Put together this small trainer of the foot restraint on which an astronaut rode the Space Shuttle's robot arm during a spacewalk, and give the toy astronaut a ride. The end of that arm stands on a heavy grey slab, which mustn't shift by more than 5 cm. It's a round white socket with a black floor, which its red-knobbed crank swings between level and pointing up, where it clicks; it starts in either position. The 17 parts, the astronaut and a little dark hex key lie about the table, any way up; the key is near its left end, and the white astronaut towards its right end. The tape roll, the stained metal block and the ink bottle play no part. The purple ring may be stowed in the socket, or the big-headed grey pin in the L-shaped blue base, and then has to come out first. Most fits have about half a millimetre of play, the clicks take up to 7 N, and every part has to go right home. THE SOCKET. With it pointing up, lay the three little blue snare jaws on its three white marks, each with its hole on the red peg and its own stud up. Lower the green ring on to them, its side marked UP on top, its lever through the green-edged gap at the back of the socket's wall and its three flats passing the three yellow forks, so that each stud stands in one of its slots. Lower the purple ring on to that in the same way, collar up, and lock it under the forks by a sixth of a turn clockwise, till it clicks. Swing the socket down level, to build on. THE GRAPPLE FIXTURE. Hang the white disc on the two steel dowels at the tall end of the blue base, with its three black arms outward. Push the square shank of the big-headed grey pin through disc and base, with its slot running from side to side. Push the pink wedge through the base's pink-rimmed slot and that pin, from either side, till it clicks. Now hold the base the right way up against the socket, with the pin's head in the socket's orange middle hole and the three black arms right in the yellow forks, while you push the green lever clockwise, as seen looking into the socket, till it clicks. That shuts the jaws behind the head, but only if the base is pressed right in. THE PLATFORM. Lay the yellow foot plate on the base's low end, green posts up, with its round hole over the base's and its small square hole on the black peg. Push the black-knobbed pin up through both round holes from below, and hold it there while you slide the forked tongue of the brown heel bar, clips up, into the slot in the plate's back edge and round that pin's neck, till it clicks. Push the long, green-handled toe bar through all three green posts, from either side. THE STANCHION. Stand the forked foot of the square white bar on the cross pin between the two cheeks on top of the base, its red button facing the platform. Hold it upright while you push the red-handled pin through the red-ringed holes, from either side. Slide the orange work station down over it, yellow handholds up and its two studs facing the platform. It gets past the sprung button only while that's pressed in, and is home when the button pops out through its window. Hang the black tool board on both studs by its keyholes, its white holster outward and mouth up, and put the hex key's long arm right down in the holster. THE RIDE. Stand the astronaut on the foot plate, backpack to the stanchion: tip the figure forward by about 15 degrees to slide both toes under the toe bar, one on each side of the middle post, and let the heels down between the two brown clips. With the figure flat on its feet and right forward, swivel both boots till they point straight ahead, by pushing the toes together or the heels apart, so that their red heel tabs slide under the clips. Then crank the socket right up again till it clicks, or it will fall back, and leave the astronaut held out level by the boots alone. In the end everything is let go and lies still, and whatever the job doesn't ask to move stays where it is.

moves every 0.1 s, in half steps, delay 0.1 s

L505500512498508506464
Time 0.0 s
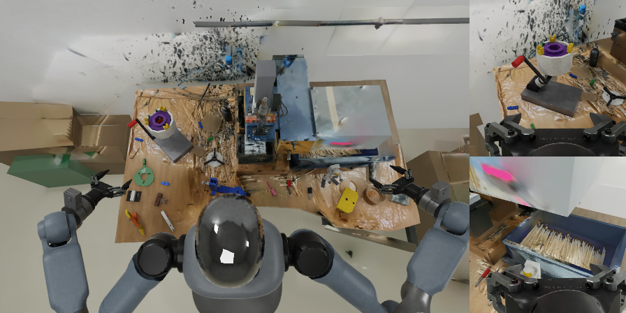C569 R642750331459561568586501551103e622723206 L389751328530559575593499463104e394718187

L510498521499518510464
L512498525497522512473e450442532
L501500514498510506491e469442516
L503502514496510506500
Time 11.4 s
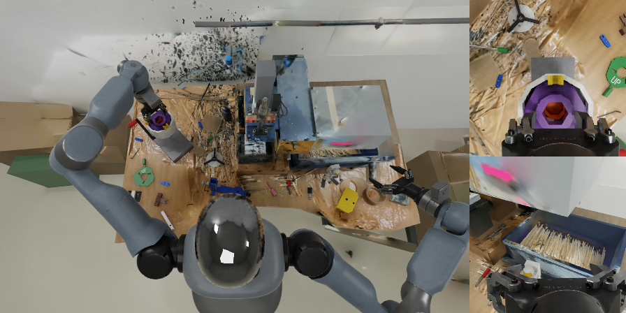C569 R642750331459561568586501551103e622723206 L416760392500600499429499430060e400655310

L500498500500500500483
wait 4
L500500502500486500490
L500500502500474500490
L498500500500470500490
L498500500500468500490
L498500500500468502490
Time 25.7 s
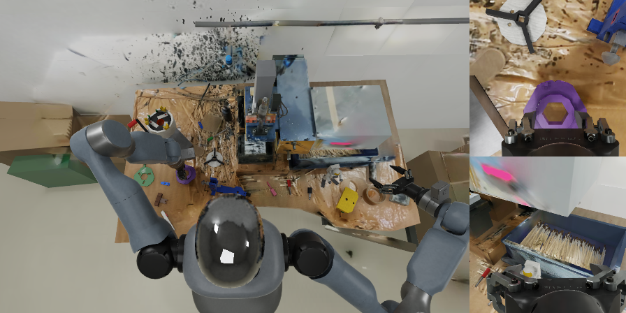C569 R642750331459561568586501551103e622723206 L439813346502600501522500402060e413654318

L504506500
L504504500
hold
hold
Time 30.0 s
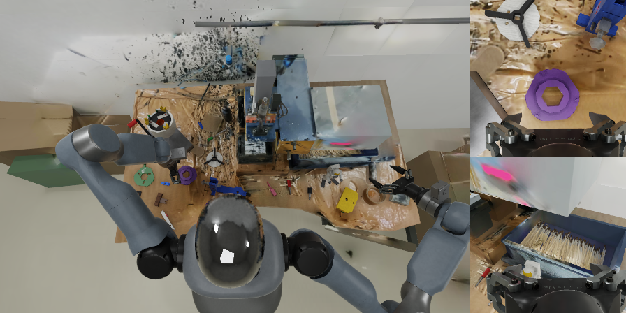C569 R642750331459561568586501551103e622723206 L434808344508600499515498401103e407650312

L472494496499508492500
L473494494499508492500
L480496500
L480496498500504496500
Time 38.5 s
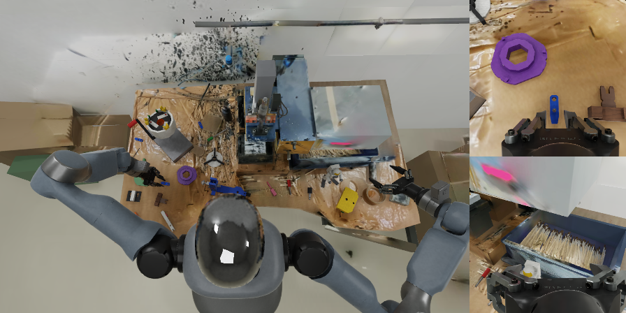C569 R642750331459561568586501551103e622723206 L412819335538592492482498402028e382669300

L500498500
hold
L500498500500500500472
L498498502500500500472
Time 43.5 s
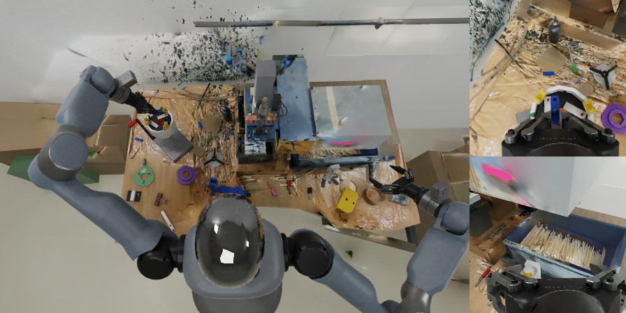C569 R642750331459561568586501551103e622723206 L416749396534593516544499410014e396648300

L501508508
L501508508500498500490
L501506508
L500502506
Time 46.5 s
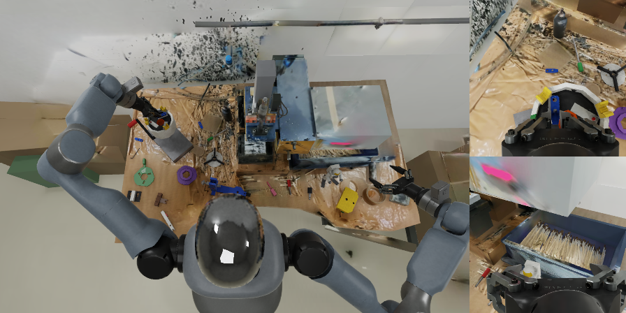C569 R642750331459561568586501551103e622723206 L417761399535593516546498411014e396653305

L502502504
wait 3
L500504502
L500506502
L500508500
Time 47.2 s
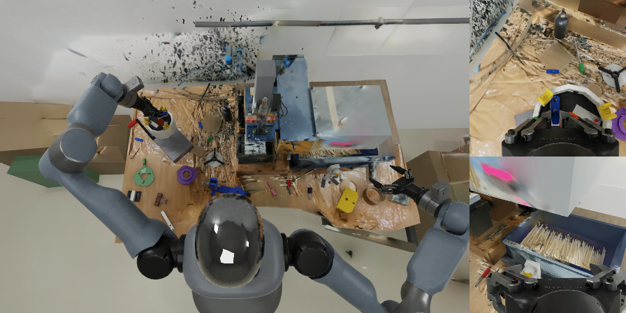C569 R642750331459561568586501551103e622723206 L418762400535592516546498411014e396653306

L500508502
L500508500
L498508500
L500500500
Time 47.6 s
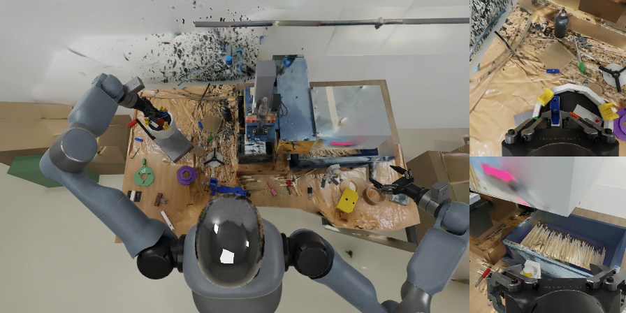C569 R642750331459561568586501551103e622723206 L418763400534593516546498411014e396654306

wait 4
L500500502
L500502502
L502502500
hold
hold
L500500498
hold
hold
L498500500
hold
L498502502
L498506502
L500506504
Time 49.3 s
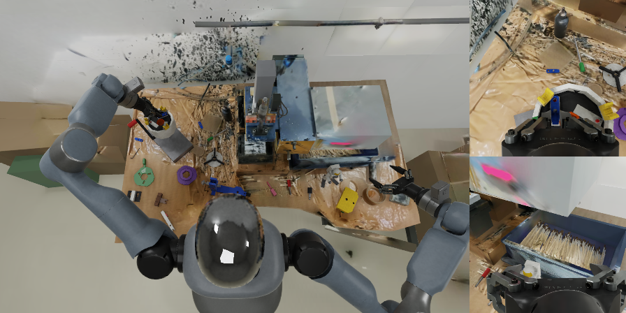C569 R642750331459561568586501551103e622723206 L418763400535592516546498411014e396654306

L502504504
L504502502
hold
L504500500
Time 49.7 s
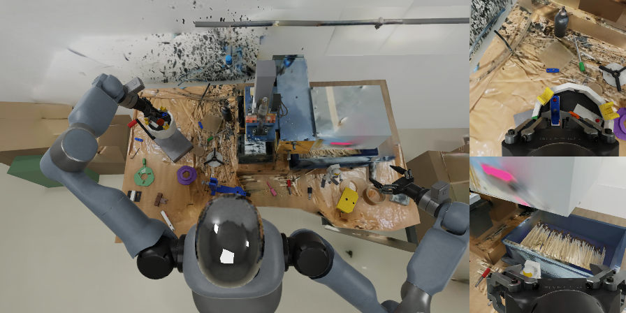C569 R642750331459561568586501551103e622723206 L418763400534593516546498411014e396654306

L502500500
L500498502
hold
L500502502
L500506502
L500506502
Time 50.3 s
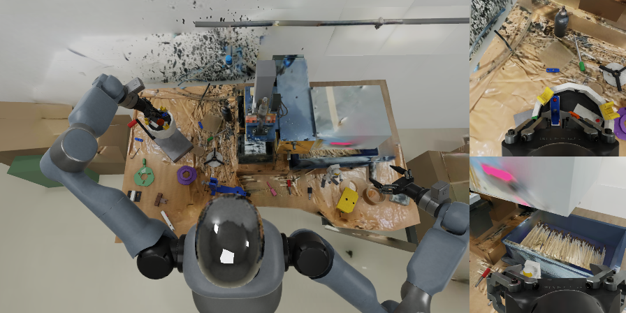C569 R642750331459561568586501551103e622723206 L418764400534593516546498411014e396654306

L500500500
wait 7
L500500500500500500514
L500500500500500500506
hold
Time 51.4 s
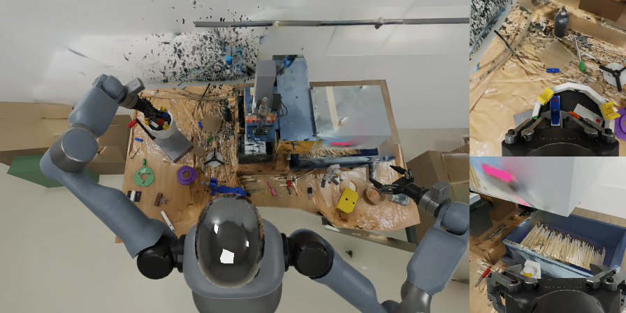C569 R642750331459561568586501551103e622723206 L418764400534592516546498411018e396654306

hold
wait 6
L492460495500496500500
L483418489500490500500
L486434499502492500500
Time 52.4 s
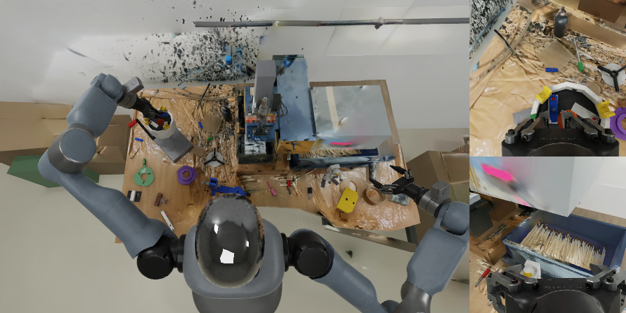C569 R642750331459561568586501551103e622723206 L416756399534593517549498413020e396652304

L496480500
L498506494
L498504496
L498504498
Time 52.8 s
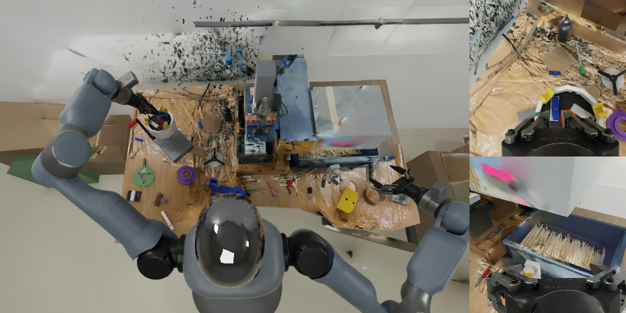C569 R642750331459561568586501551103e622723206 L416753399534592518550498413020e396650302

hold
hold
L514488503500486500508
L529476508500470502508
L537474507500470502506
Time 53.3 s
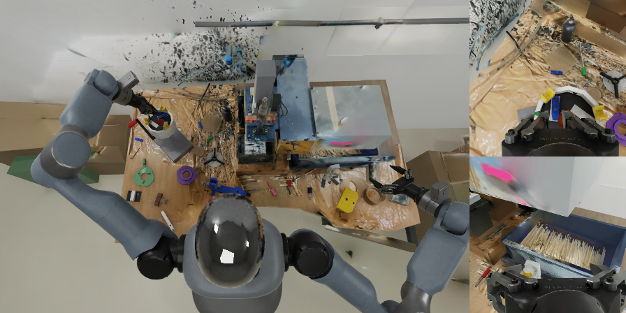C569 R642750331459561568586501551103e622723206 L416753399532593520557498418024e396649301

L537484505500474500500
L528494504500478500500
L530498504502480500500
L531498506502476500500e536468501
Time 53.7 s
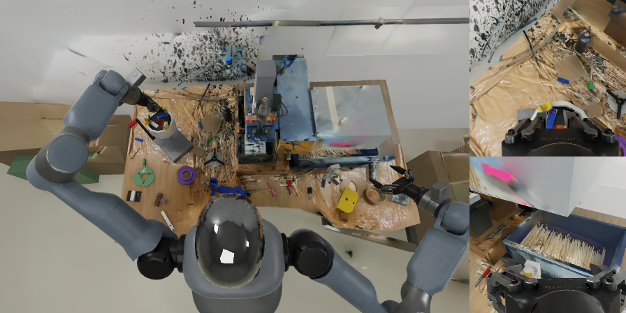C569 R642750331459561568586501551103e622723206 L423750401526593527574499433027e398644298

L528500502500480500500e549462506
L520504502500480504500
L520510504500476502500
L526510502498478500500e543476511
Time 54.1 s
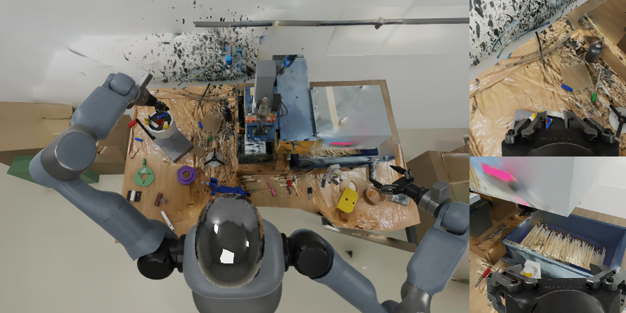C569 R642750331459561568586501551103e622723206 L428751402521593531585499447027e405639299

L526512504500480500500e557472516
L518514505500480502500
L520518500500478502500
L516514501500486502500e547484512
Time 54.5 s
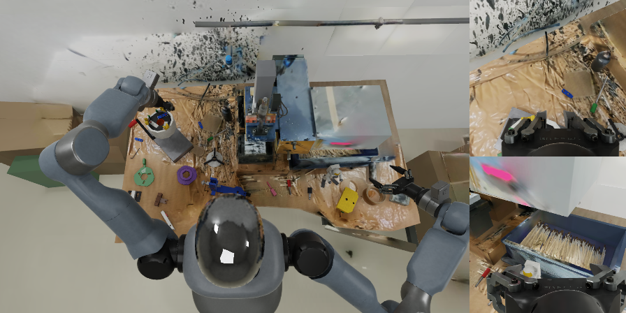C569 R642750331459561568586501551103e622723206 L432753404516592535593498462027e413635301

L518518499498490500500e556484518
L512520503500484502500
L516524503500482502500
L520524500498484500500
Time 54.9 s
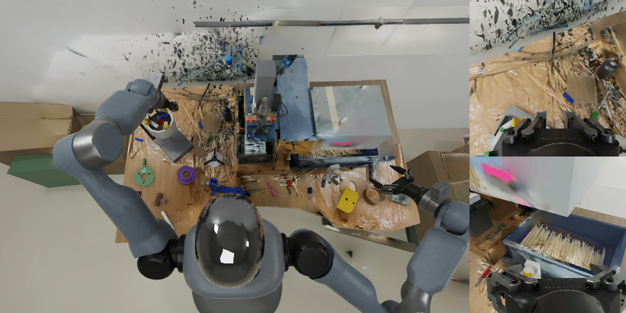C569 R642750331459561568586501551103e622723206 L435756404513592536596498471027e420634304

L518522503498486500500
L516524503500486500500
L518526503500484500500
L520528500500484502500e481520514
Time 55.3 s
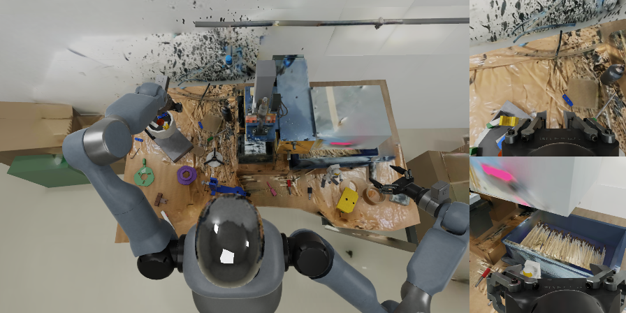C569 R642750331459561568586501551103e622723206 L439762405508593537599498484027e423635307

L516520501500490502500e465524509
L518522501500490498500
L518524503500488498500
L518528503498488500500e477528518
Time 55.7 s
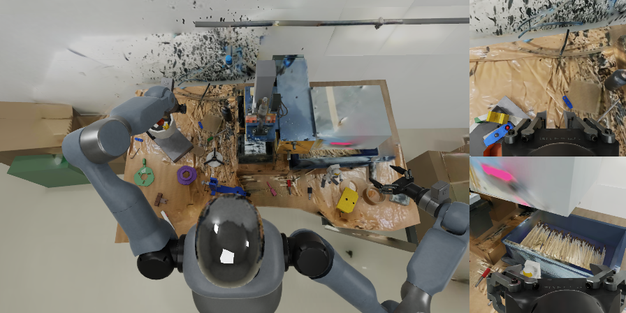C569 R642750331459561568586501551103e622723206 L441765406505592538600498492027e420638309

L516526503500488500500e465536517
L518526505500486498500
L514516501500492500500
L514518503500492500500e455544512
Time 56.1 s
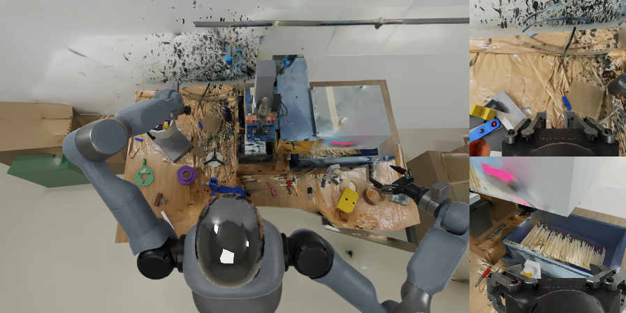C569 R642750331459561568586501551103e622723206 L444771406501593537600499502027e414646313

L512520505500488500500e445558514
L518530503500488498500
L518526505500488498500
L516526503500488498500e467560517
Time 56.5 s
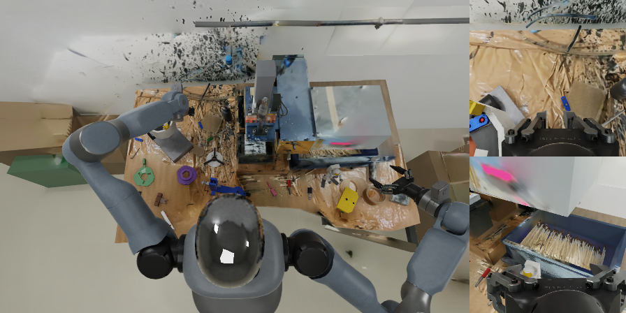C569 R642750331459561568586501551103e622723206 L446775407497593537600499509027e408654315

L514526503500488498500
L514526503500490500500
L514524505502490500500
L514528503500488500500e489550517
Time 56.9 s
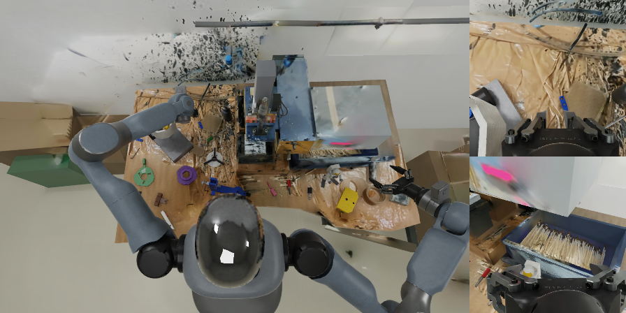C569 R642750331459561568586501551103e622723206 L448780408494593537598499517027e404664318

L512528501500488500500e489554517
L512528505500490498500
L512526505500490500500
L510520505500490500500e495544512
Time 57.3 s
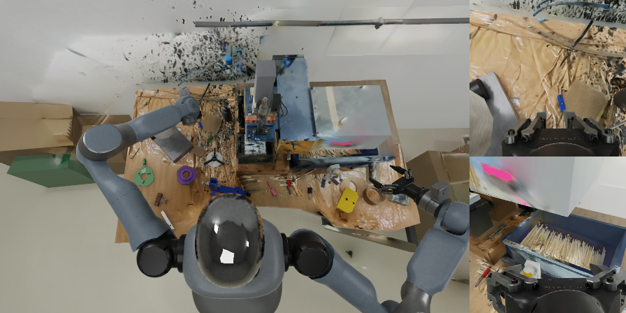C569 R642750331459561568586501551103e622723206 L451786408491593537596499526027e403673322

L510522501500492500500e489554509
L508528503500490498500
L512530503500490500500
L510526503500490500500e501548512
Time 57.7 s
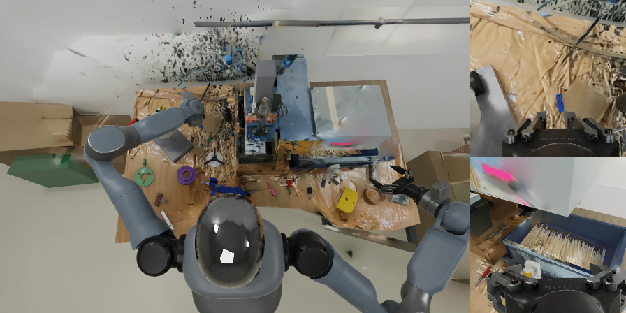C569 R642750331459561568586501551103e622723206 L453792409489593536595499533027e403682324

L510526503500490500500e495558508
L508530501500490498500
L510526503500492500500
L508518503500492500500e500544504
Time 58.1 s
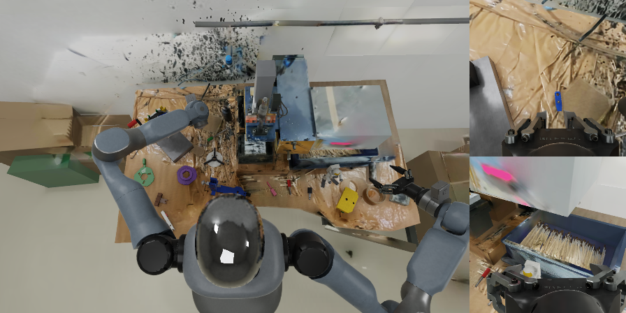C569 R642750331459561568586501551103e622723206 L455797409487593535592499538027e404690326

L504518504e494554500
L500522504
L500520504500496500500
L502514506e498540498
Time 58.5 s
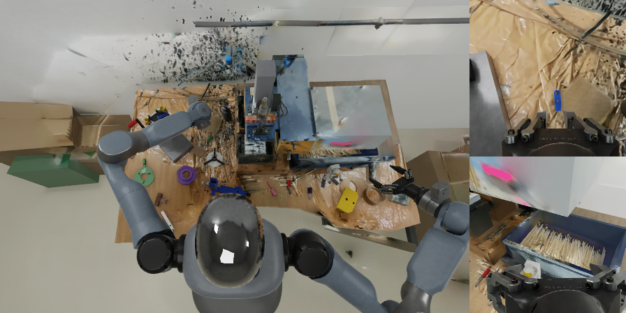C569 R642750331459561568586501551103e622723206 L455801410485593534591499541027e404697327

L502514506e496546496
L500516502
L498512504500496500500
L500508504
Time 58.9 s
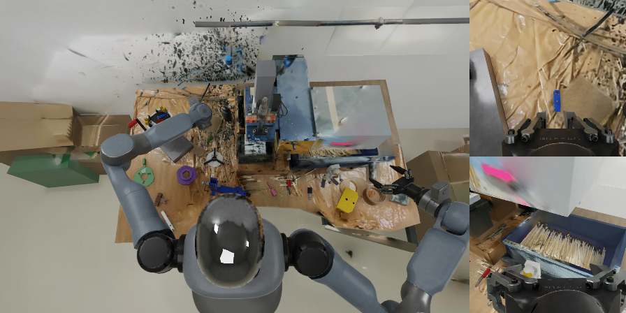C569 R642750331459561568586501551103e622723206 L455804410485593534591499542027e404703327

L502510502e500522498
L500508504e500524498
L500510502
L498508504500496500500
